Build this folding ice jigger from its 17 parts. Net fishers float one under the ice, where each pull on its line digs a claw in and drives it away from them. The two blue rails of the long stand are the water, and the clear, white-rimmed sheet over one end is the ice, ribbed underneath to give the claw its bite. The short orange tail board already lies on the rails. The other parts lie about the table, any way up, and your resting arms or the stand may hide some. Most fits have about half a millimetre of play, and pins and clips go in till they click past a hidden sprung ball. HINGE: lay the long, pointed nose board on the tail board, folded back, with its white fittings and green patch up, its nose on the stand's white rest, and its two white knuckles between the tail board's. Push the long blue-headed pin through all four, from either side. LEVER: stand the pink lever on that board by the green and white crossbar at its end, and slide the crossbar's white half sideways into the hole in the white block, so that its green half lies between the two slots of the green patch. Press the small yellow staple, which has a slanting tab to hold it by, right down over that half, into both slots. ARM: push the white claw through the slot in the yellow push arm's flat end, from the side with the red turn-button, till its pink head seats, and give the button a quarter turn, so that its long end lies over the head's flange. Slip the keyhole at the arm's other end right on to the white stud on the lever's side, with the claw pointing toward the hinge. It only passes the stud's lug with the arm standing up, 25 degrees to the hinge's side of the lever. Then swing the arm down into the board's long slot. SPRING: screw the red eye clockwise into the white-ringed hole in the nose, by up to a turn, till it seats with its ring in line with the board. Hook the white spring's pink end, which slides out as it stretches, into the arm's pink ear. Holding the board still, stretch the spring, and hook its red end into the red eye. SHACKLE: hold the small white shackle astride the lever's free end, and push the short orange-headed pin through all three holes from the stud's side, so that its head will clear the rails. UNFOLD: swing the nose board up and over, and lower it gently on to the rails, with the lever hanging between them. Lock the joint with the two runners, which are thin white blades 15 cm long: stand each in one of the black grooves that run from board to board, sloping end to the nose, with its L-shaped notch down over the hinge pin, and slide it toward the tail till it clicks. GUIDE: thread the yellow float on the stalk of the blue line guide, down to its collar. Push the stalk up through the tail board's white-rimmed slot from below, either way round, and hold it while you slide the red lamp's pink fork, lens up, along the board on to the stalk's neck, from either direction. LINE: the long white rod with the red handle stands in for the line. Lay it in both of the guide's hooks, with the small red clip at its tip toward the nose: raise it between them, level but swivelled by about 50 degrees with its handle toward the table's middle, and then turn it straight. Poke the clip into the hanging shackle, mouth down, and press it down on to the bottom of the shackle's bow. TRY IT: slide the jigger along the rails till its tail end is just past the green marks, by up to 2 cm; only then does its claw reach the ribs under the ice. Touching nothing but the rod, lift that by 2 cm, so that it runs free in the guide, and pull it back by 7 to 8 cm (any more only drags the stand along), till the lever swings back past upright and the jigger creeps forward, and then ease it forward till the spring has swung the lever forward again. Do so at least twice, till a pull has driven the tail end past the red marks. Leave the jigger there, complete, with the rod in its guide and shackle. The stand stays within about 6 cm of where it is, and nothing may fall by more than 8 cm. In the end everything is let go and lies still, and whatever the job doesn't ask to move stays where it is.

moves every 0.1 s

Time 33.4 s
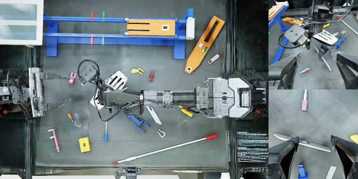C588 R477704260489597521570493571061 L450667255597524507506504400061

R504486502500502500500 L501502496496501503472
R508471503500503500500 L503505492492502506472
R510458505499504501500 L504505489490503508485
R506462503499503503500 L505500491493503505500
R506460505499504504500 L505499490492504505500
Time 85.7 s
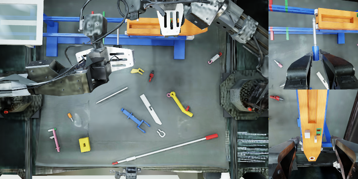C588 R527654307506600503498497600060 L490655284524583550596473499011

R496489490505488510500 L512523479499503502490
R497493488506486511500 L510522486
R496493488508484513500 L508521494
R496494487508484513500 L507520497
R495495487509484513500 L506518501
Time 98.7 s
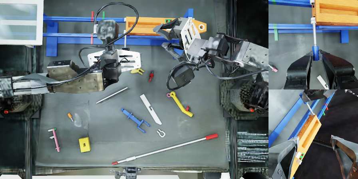C588 R518646292427561531455423545060 L494665286524584549597474498011

L499498495
L499501496
L500501496
L500500497
L500500498
L501500497
L500501498
L501500498
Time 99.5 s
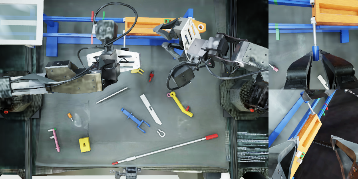C588 R518646292427561531455423545060 L493665286523584549597474497011

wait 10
L500501497
L500502494
L500502491
L500502489501500500490
L499504489
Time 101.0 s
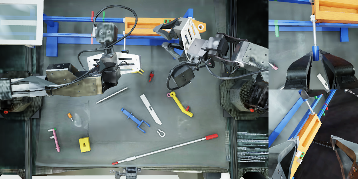C588 R518646292427561531455423545060 L494665284524584549597474498011

L499503493
L499503498
L498503501
L498503501
L498504501
L498503500
L498503501
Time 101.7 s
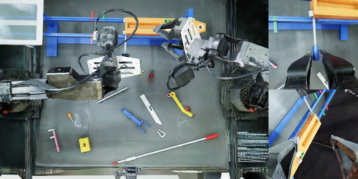C588 R518646292427561531455423545060 L494665282524584549597474497011

L498503501
L499502501
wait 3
L500501501
L500503500
L500502500
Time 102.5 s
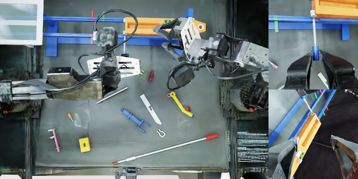C588 R518646292427561531455423545060 L493666282523584549597475497011

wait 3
L501501502
L501501503
L501501504
L501501506
L501501508
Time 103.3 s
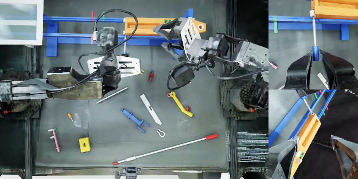C588 R518646292427561531455423545060 L494666283524584549597474497011

L500501509
L500502509
L501502508
L501501505
L501502504
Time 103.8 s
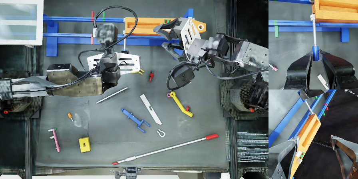C588 R518646292427561531455423545060 L494666285524584550597474497011

L500502504
L501502504
L501502504
L501501504
L501502503
L500502504
L501501503
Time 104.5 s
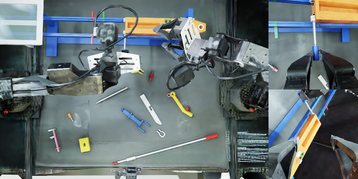C588 R518646292427561531455423545060 L494666285524584550597475497011

L501500502
hold
hold
L500499498
hold
L500499498
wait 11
L500501500
hold
hold
hold
hold
hold
hold
hold
hold
hold
L499500504
L500500507
L499500507
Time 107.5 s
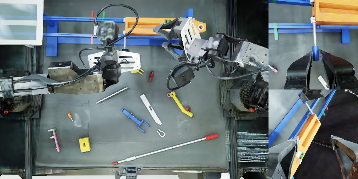C588 R518646292427561531455423545060 L494666286523584549597475497011

L500500509
L500500513
L500500513
L500500514
L500500514
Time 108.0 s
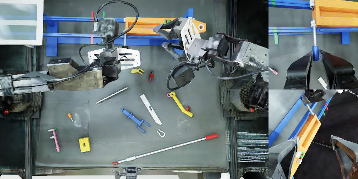C588 R518646292427561531455423545060 L494666288524584549597475496011

L500501513
L500500514
L501501514
L500500514
L500500513
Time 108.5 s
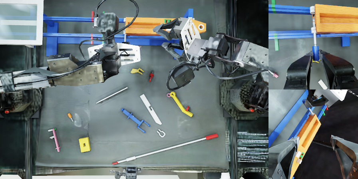C588 R518646292427561531455423545060 L494666291524584549597475496011

L500500514
L500500513
L500500514
L500500515
L500501514
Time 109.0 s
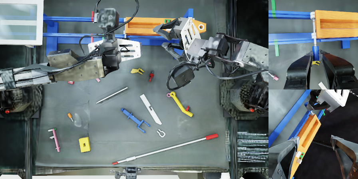C588 R518646292427561531455423545060 L494666294524584549597475496011

L500500514
L500501514
L500500514
L500500515
L499501515
